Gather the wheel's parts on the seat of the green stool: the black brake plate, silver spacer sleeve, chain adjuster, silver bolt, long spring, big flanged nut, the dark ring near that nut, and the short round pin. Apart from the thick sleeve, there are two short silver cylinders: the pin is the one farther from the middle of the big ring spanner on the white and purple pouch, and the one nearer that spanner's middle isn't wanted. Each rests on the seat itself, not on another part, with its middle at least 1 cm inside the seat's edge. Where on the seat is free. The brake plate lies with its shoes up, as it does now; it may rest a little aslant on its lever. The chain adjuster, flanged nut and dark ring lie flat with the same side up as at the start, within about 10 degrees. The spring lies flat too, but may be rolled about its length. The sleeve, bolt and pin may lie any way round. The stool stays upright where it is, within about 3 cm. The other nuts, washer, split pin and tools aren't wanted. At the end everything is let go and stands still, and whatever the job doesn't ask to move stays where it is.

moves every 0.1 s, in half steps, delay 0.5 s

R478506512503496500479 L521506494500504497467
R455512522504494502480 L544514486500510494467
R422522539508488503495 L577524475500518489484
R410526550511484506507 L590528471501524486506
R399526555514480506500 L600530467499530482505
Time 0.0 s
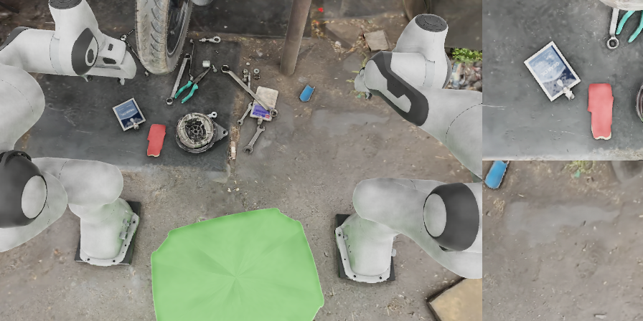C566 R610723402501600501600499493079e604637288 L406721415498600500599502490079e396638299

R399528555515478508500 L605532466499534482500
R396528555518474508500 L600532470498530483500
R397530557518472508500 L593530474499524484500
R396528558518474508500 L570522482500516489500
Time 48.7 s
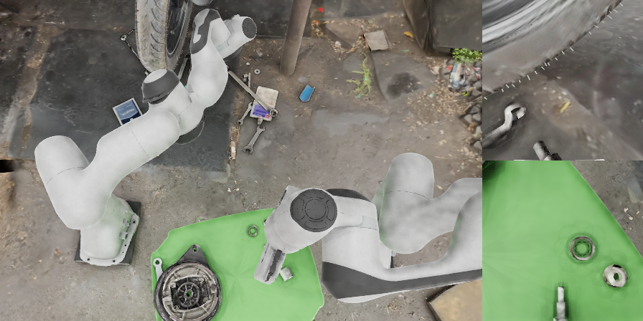C566 R522709294487599505540500591025e648648292 L474787519447568550569500572016e458716389

hold
hold
hold
hold
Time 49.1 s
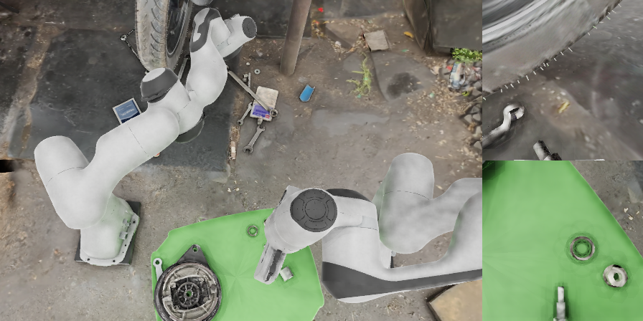C566 R522709294487599505540500591025e648648292 L474787520447568550569500572016e457715389

hold
hold
R504504528 L497492476
R510506556 L495484450
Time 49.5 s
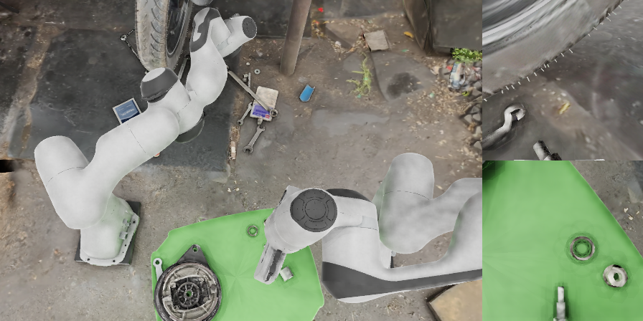C566 R522709294487599505540500591025e649648292 L474787519447568550569500572016e459713387

R517510596500500500511 L492470412
R518510614500500500511 L490464395499500499490
R519514627500500500507 L484458382497500497490
R517518628 L481456379496500496490
R516528627 L483454375495500494490
R515534625 L484456373493500493490
R510540624 L485452378492502491490e496422392
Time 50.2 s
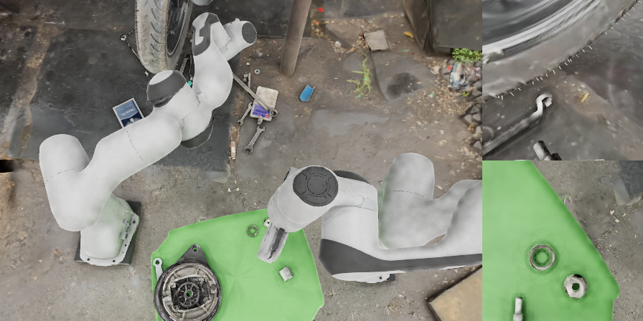C566 R525711312487599506541500591035e650649292 L474782504447569550569501572016e466702375

R508542623 L486448382492502491490e485424395
R506548622500510500500 L494442381493500490490
R505554621501522501500e408454527 L498438380492498488490
R504556619503526503500e402458538 L499428387491498490490
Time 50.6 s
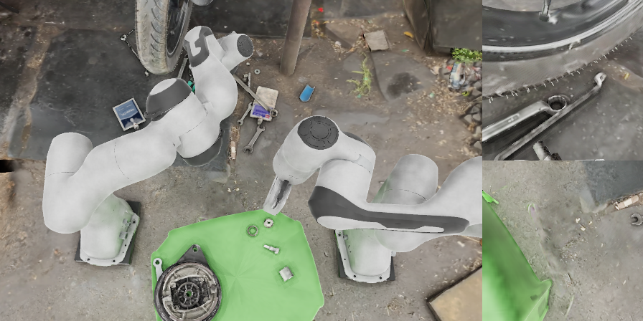C566 R529716338487599506541500591035e645646291 L471774478451574546569501572016e471683354

R502558618501526504500 L500426391491500490490
R501560619501530504500 L507420393492500491490
R501560619503532503500 L510418393492498491490e418448405
R501560619503534503483 L515410399492498491490e419464403
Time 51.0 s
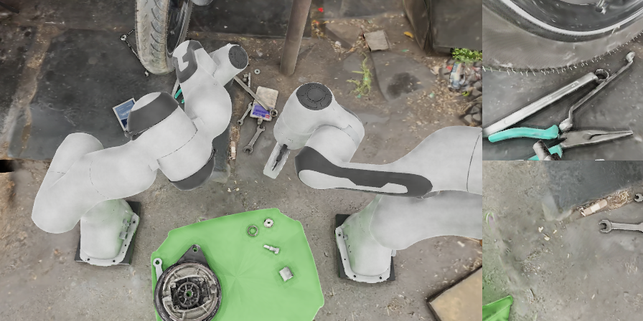C566 R531726364487599507549500587035e630638297 L470763453457580542570500572016e464666333

R501560616501536504483 L521408402493500490490
R502560620501536504495 L521406405492500491490
R501560619503536503507 L519404409493498493490
R498560619503536503500 L523402410495500494490
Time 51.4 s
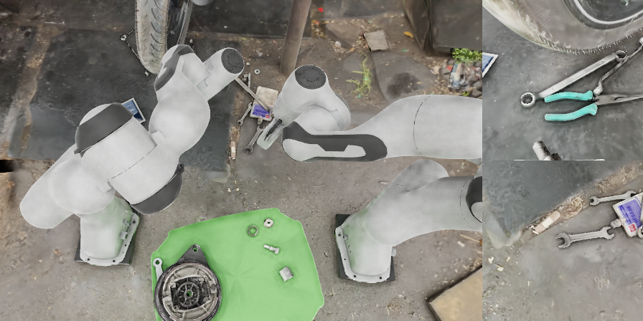C566 R533739389486598511567501574035e611632310 L471748430462586536570501572016e449651315

R495562619501538504500 L525402409497502494490
R488562620501536504500 L525404406
R484560621503534503500 L524404408499504499490
R477558619503534503500 L525410403500506500490
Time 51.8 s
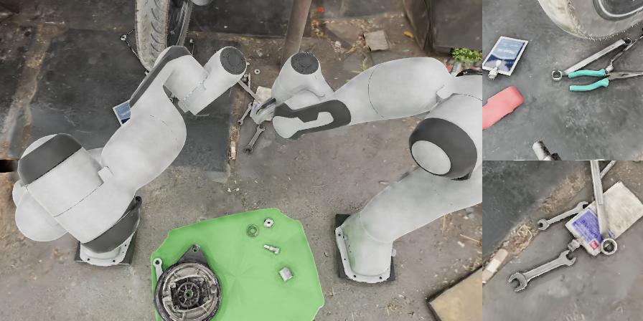C566 R534752413486598516585503552017e595633332 L476729409467589530569501572016e433648297

R473558618501532504500 L527416399501506499490
R463558616501530504500 L530430391503504500490
R457556616501528504500 L533438385503506503490
R452550610501522501500 L533452382505506506490
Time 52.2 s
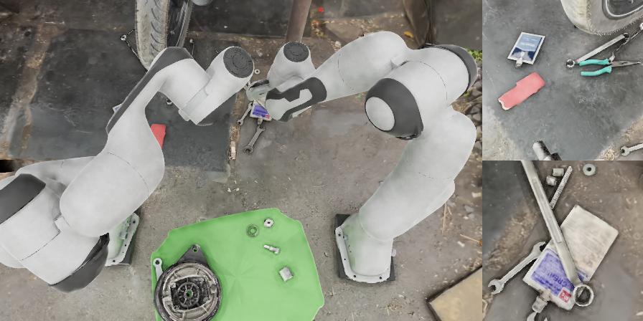C566 R532765437489597521596505527017e584643353 L481710390469590530571501570016e421652283

R453548603499518501500 L533462380507506505490
R466536578499510501500e481574547 L535480375508506506490
R474526557 L536488374508506506490
R492510527 L538502376510506507490
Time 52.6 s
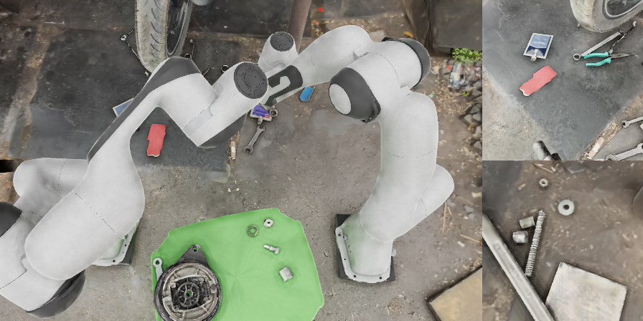C566 R525777461491596526600508505017e573658369 L487696367469589534575501567016e411657274

R498504510 L538510376511508506490
L536516374512506508490
L536516374512506508490
L538516376510504507490
